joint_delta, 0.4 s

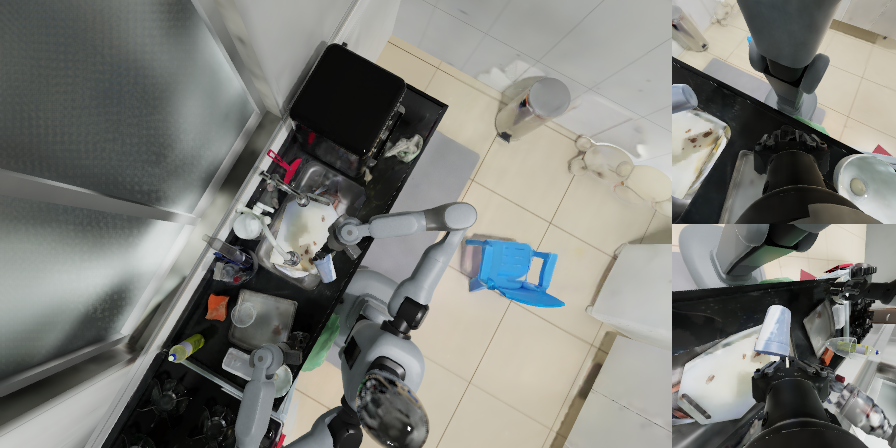R joints -92 -9 51 126 -7 34 -41, 363 -193 260, 23 56 -80, 21 77 60, 6. L joints 131 39 -87 -125 -29 2 71, 232 115 207, -31 -16 -94, -47 89 0, 37. Camera 310 -274 1572, 4 -7 -100, -87 -50 0

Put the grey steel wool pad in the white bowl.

R479488511499466525557494 L464494531496489480497463
